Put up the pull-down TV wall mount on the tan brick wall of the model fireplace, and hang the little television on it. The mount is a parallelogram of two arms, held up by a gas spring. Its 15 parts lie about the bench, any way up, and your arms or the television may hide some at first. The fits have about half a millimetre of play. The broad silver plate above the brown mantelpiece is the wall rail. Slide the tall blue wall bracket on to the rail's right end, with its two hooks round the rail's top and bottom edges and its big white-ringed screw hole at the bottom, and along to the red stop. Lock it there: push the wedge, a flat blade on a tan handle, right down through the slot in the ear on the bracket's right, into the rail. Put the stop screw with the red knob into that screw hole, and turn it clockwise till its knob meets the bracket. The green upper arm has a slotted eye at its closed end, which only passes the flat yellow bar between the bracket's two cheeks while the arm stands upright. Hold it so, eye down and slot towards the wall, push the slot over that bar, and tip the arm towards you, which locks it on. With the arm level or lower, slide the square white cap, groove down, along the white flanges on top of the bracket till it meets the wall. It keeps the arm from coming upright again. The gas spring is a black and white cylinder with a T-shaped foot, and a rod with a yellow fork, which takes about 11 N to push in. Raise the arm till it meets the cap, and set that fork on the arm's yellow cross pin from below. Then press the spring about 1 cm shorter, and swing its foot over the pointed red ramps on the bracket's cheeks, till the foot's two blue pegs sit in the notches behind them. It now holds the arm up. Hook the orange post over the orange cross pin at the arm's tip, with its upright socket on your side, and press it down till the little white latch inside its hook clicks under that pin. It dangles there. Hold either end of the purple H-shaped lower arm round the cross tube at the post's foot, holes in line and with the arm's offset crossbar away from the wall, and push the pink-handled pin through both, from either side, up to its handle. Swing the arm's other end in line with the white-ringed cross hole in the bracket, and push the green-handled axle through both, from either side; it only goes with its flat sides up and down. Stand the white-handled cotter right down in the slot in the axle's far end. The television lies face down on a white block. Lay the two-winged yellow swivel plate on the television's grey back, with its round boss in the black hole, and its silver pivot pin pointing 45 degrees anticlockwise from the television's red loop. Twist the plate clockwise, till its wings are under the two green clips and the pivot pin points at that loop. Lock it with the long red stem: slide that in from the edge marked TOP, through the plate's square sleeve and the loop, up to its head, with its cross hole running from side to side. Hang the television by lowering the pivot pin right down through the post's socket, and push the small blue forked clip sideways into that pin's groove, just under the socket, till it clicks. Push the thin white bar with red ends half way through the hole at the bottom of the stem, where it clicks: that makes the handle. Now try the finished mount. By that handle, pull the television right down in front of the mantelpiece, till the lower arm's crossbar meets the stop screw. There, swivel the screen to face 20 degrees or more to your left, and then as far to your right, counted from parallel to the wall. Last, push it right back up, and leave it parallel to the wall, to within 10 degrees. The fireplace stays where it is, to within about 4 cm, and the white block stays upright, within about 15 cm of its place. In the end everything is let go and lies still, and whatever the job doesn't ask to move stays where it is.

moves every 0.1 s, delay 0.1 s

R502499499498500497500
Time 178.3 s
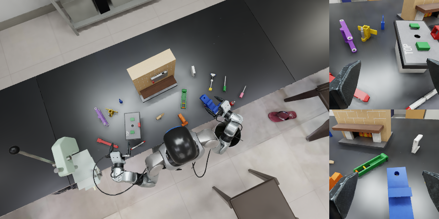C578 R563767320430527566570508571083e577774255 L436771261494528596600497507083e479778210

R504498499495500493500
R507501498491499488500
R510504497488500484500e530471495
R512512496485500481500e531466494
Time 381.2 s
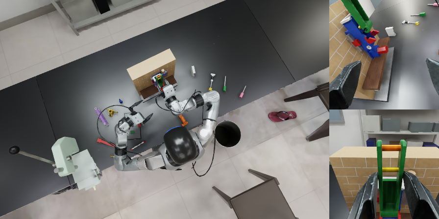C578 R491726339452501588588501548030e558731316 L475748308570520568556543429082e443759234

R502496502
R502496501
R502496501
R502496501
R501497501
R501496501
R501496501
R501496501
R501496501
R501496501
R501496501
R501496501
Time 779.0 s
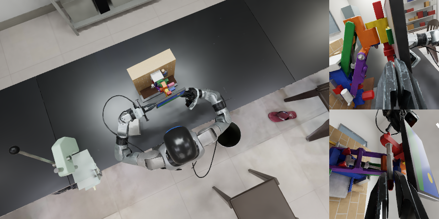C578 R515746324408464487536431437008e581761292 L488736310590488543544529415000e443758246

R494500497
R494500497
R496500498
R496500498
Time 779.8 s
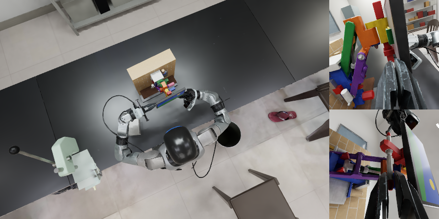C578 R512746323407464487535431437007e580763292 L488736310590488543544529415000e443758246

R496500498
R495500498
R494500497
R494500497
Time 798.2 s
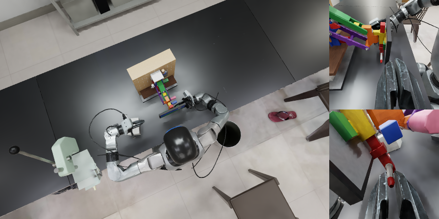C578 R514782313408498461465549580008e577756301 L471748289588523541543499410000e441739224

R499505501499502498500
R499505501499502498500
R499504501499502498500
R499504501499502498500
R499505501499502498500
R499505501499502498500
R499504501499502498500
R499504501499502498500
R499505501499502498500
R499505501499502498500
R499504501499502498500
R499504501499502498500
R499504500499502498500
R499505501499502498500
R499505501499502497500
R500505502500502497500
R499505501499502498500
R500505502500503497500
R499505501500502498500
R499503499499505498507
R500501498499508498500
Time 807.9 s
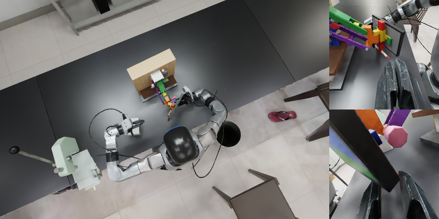C578 R513783320407501464469551580019e573757303 L471748289588523541543499410000e441739224

R504499490
R503499489
R503499489
R503500488499499500495
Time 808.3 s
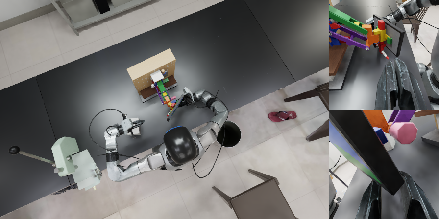C578 R513783318407501464470550581019e575756302 L471748289588523541543499410000e441739224

R503500488499499501495
R502499487499499501494
R502499487
R503493487499499500495
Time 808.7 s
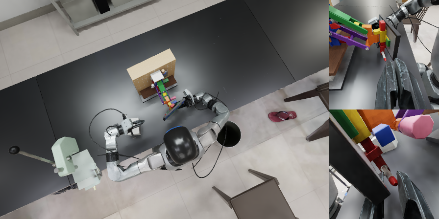C578 R514782315406501465470550581013e578755301 L471748289588523541543499410000e441739224

R505488488
R506476487
R505468486
R503461487498498501495
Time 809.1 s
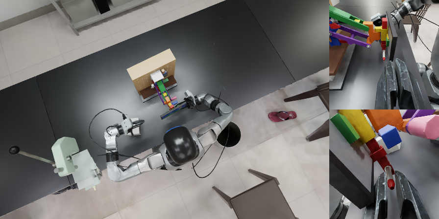C578 R516775312406502465471549582009e582749299 L471748289588523541543499410000e441739224

R501459490498498502495
R498459497498499501495
R496459501498499501495
R494461507498500501495
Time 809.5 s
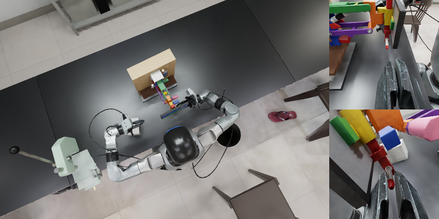C578 R516763311407501463469549581007e586740299 L471748289588523541543499410000e441739224

R492464512498500500505
R491468516
R491473519
R492481519497501499500
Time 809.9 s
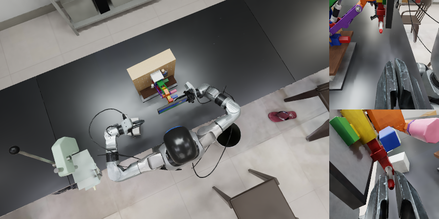C578 R512749315407500463467548581007e584734301 L471748289588523541543499410000e441739224

R493486517497501499500
R497493513498501499514
R500498509e497508503
R501500506499500500496e498509502
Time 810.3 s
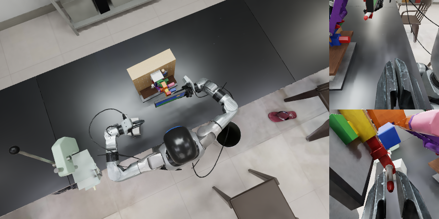C578 R509744320407500463468550581015e581734304 L471748289588523541543499410000e441739224

R502499504500500500492
R502498504
R502500505
R502500505
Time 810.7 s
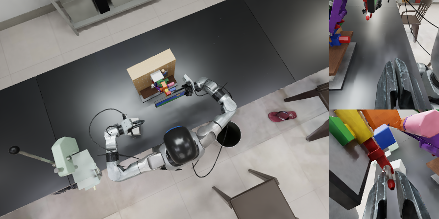C578 R509744322407500463468550580010e581736304 L471748289588523541543499410000e441739224

R502501503
R502502501
R501501500
hold
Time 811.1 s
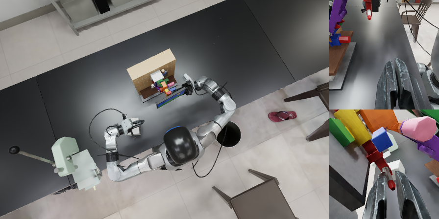C578 R509744323407500463468550580011e580737305 L471748289588523541543499410000e441739224

R501501500
R502502500
R502502500
R501501500
R501501500
R502501500
R502502500
R501501500
R501501500
R502501500
R502502500
R501502500
R501501500
R502502500
R502501500
R502501500
R502502500
R502501500
R502501500
R502501500
R502501500
R502502500500500499514
R501501500500500499514
R501501500499500500508
hold
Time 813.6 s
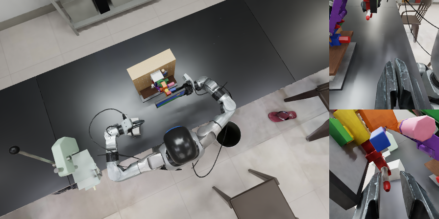C578 R509744323407500463468550581023e580736305 L471748289588523541543499410000e441739224

hold
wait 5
R508500503
R515500506
R522500509
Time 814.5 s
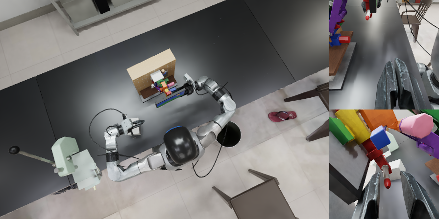C578 R511744323407499463468551580024e580736305 L471748289588523541543499410000e441739224

R525501510
R524502510
R521503509
R515503506
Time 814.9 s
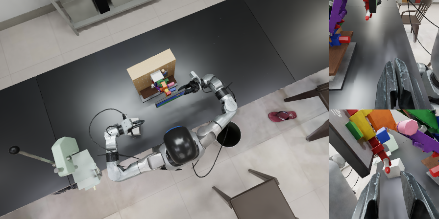C578 R519743327407498463467550580024e581736304 L471748289588523541543499410000e441739224

R511504504
R506503502
R503504501
R501504500
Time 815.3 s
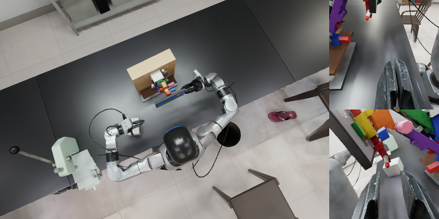C578 R522743328407498463467550580024e581735304 L471748289588523541543499410000e441739224

R501503500
R501503500
R501503500
R501503500
R501503500
R501503500
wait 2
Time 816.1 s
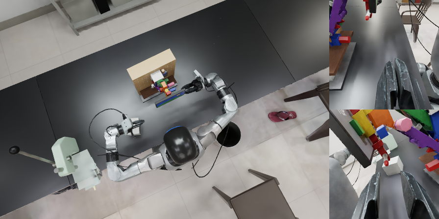C578 R522744328407499463468550580024e581735303 L471748289588523541543499410000e441739224

hold
R503499499500500499500 L500500500500500500540
R505498498499500498500 L500500500500500500540
R506498496 L500500500500500500540
R505499496 L500500500500500500540
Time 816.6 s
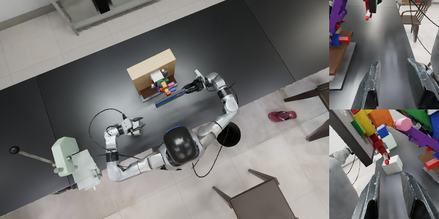C578 R524744328407501464470551581024e582734303 L471748289588523541543499410037e441739224

R504498496498499501526 L500500500500500500538
R504496497499499501526 L500500500500500500523
R505496497500499501514 L500500500500500500508
R505497498
